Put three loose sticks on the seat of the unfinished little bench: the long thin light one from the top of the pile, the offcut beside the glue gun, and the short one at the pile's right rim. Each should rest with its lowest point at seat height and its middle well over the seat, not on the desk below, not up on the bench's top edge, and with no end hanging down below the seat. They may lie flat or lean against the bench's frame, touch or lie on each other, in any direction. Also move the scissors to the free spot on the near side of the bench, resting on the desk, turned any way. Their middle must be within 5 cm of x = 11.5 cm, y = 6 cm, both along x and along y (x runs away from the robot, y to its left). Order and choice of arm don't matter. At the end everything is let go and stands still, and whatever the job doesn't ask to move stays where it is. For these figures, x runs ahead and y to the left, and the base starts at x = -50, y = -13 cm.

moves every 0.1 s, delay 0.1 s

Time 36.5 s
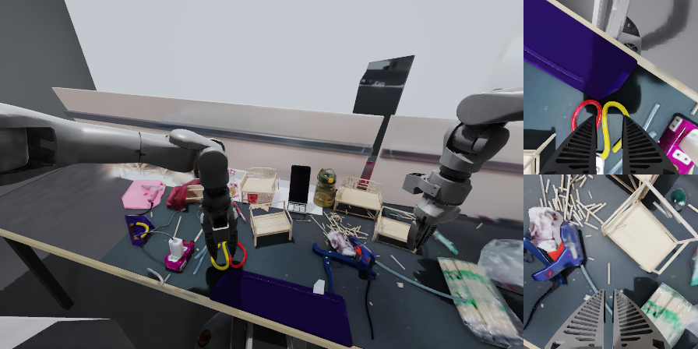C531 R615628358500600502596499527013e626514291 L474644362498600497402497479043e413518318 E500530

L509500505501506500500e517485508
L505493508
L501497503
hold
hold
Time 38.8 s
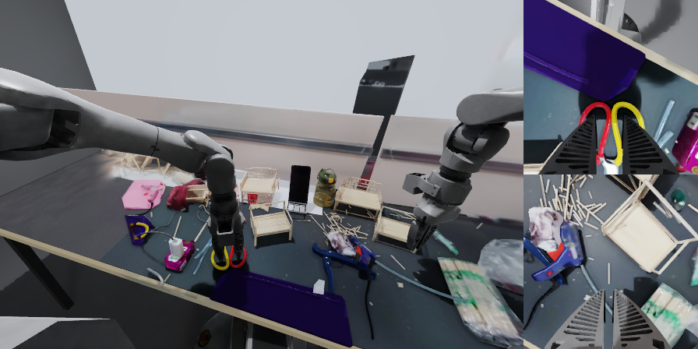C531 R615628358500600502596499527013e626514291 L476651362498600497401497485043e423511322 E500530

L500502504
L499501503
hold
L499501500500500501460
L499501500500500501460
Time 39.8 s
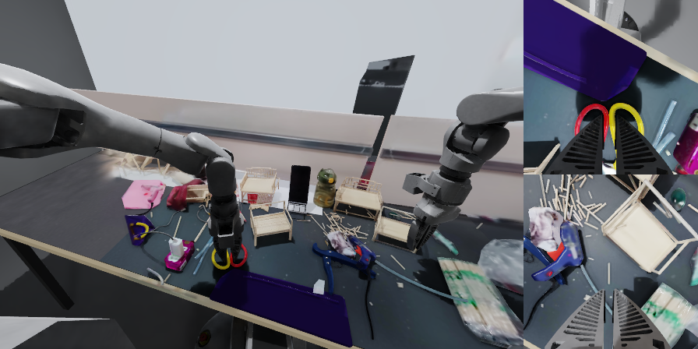C531 R615628358500600502596499527013e626514291 L476651363497600498401497484019e425510323 E500530

L500487499
L501482501
L502480502
L501487501
L501494501
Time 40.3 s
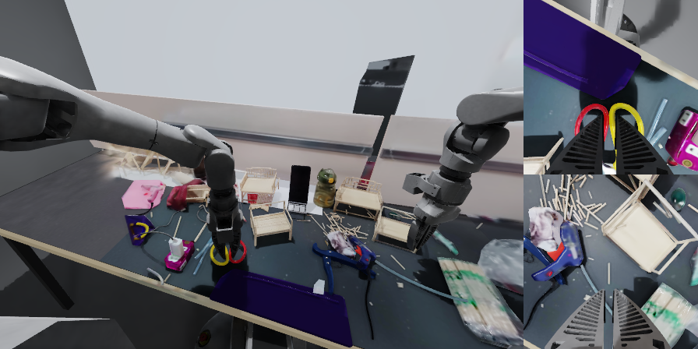C531 R615628358500600502596499527013e626514291 L476645363497600498401497483019e423508322 E500530

L502497500
L502498500
L502498500
L502498500
L501498500
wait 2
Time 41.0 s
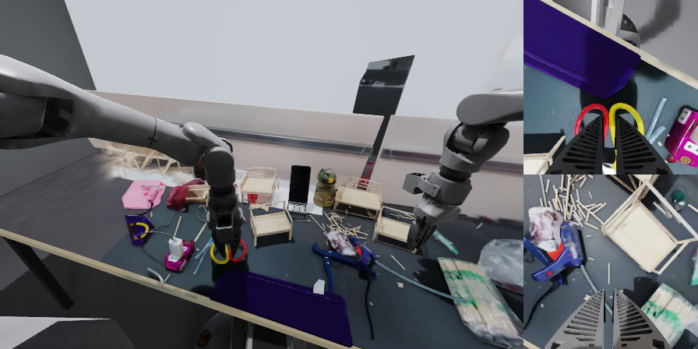C531 R615628358500600502596499527013e626514291 L476644363497600498401497484019e423507322 E500530

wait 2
L505500497500496500490
L509500494500491500490
L517500492500483500490
L523501489500477500490
L526503489500475501490e516497505
L526503490500475501490e520498507
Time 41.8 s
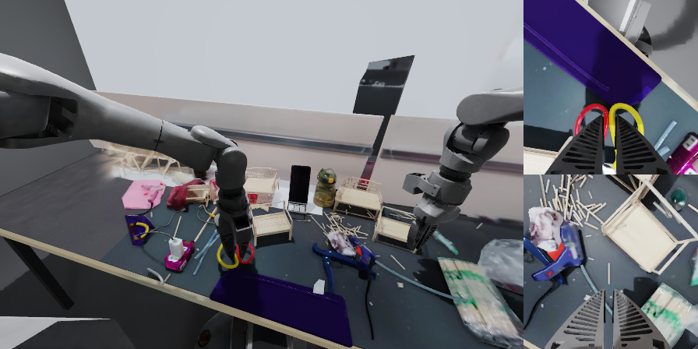C531 R615628358500600502596499527013e626514291 L486644357498600495411496454019e426507323 E500530

L528501497501476501490
L529501498501475500490
L528504498501475500490
L528504500501475501490
L528506504500475501490
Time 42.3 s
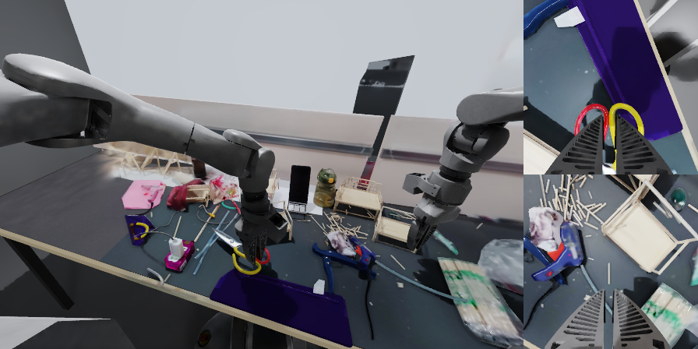C531 R615628358500600502596499527013e626514291 L502643357500600496440497420019e437510326 E500530

L527507507500475501490
L525508509500476501490
L523508510500478501490
L520509510500481501490
L517509510500483501490
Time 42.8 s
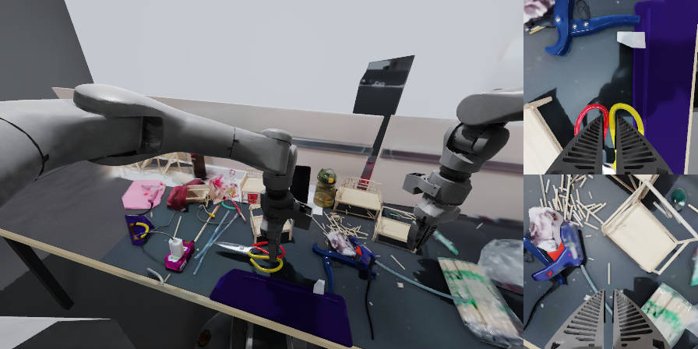C531 R615628358500600502596499527013e626514291 L515644362502600496476497403019e451517328 E500530

L514513509500486501490
L511516508500488501490
L505516503500493501490
L500514500
L498508500e504499500
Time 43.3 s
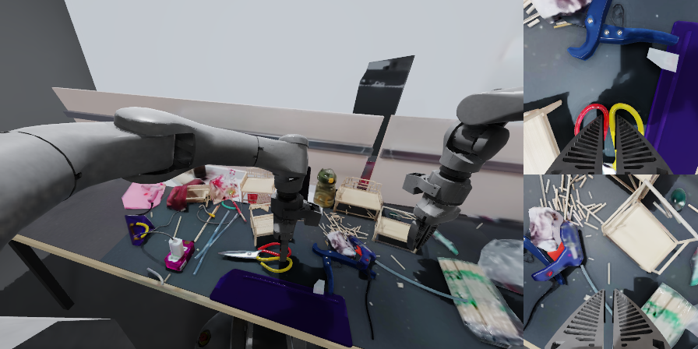C531 R615628358500600502596499527013e626514291 L521650365502600496492496400019e460523328 E500530

L498504502e503496500
L500500504
L499501503
L498501503
L498501502
L499501502
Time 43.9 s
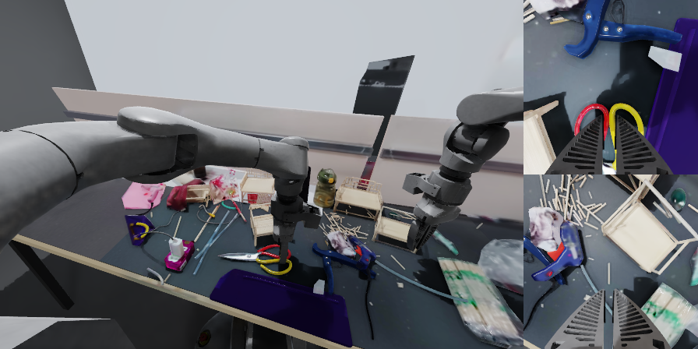C531 R615628358500600502596499527013e626514291 L520651365501600496493496400019e461523327 E500530

hold
hold
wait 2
L500500500500500500518
L500500500500500500518
L500500500500500500516
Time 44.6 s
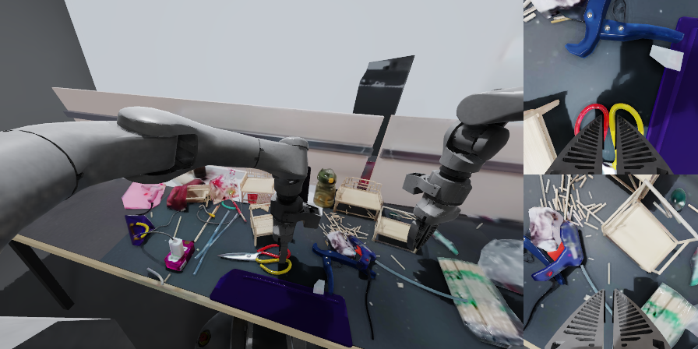C531 R615628358500600502596499527013e626514291 L520651366501600497493497400033e461523327 E500530

hold
hold
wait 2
L500490500
L500481500
L496459499
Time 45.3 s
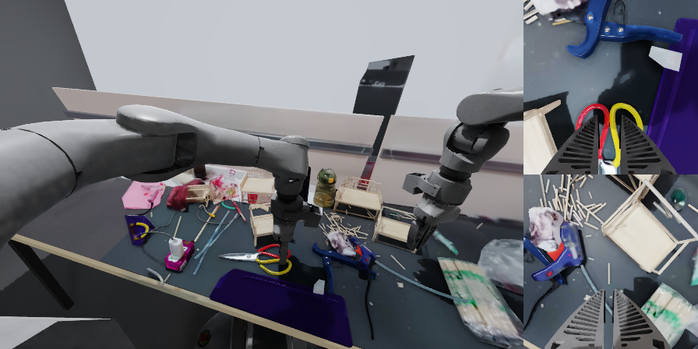C531 R615628358500600502596499527013e626514291 L520648366502600497492497400035e458519327 E500530

Re497488503 L493442498
Re496486503 L473442497
R498494508 L455450493
L438469489
R501501497 L431484488e435475484
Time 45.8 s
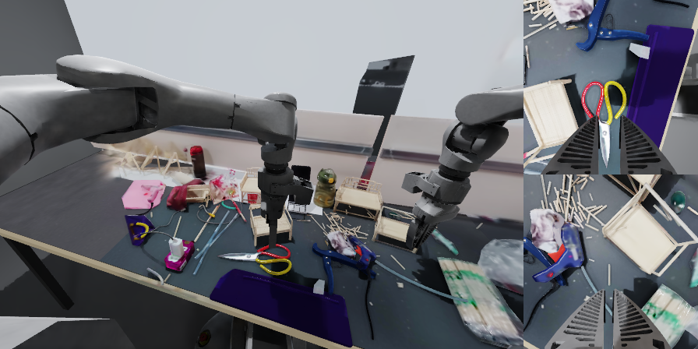C531 R615627359500600503596499528013e625511292 L505625361502600497491497400035e442505325 E500530

R501508499e496491505 L427493486e436478478
R500515501e494493508 L431490489
R497524509 L434492487
R496537506 L437492488
R498535501 L455492492
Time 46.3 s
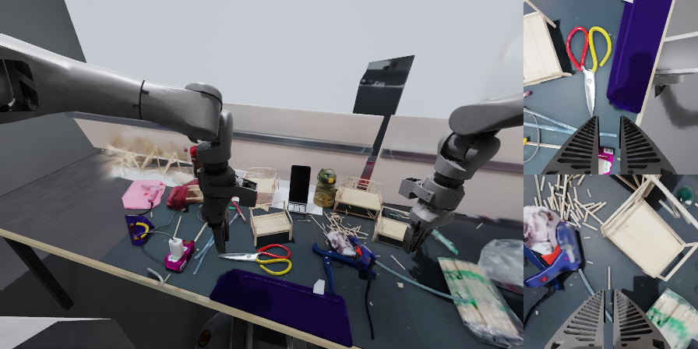C531 R614637360500600503596499527013e623511294 L469623353500600496492496400035e415497314 E500530

R499525501 L472493497
R499512501 L487496499
R499505500 L496497500
hold
hold
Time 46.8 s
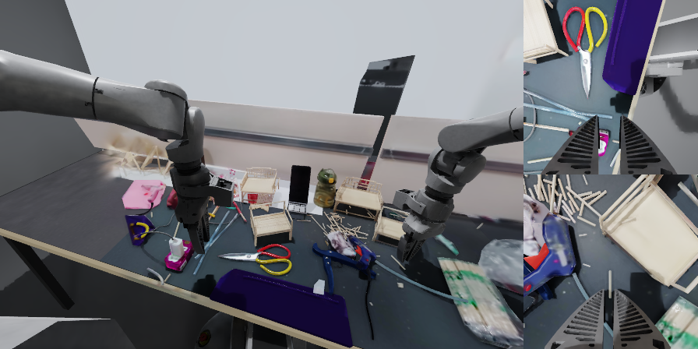C531 R614643360500600502596499527013e622515297 L462622352501600497493497400035e406495308 E500530

hold
hold
hold
hold
hold
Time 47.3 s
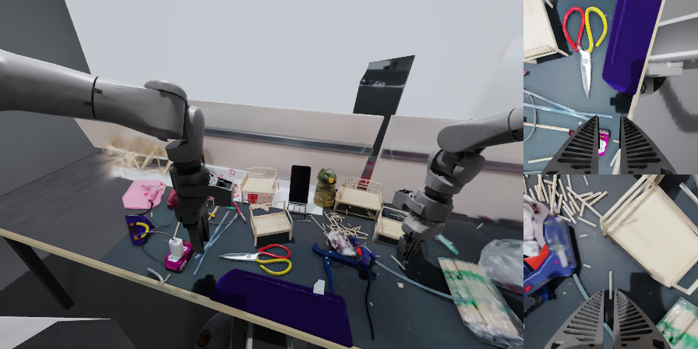C531 R614643360500600502596499528013e622515297 L462622352501600497493497400035e406495307 E500530

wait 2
R500505503
R499511506
R498514504
R496512503
R497509501
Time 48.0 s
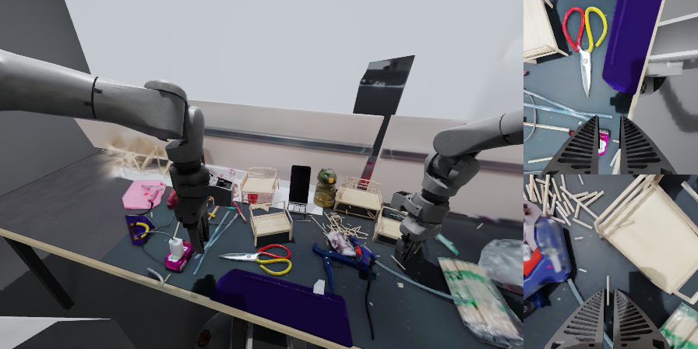C531 R614647362501600503596498527013e621517299 L462622352501600497493497400035e406495307 E500530

R497508500
R497506500
R497504500
R497502500
R497501500
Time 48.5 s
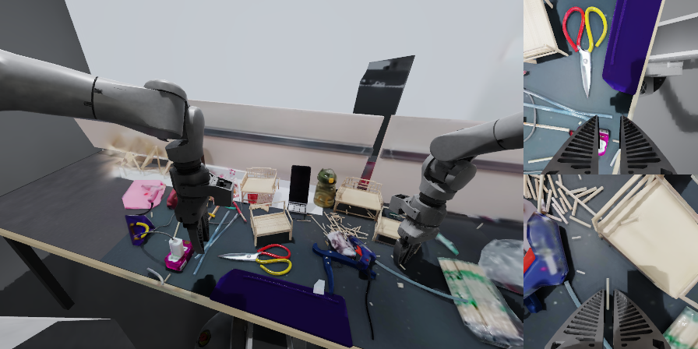C531 R614649362501600502596498527013e620518300 L462622352501600497493497400035e406495307 E500530

R497501500499500501493
R497501500499500501493
hold
hold
hold
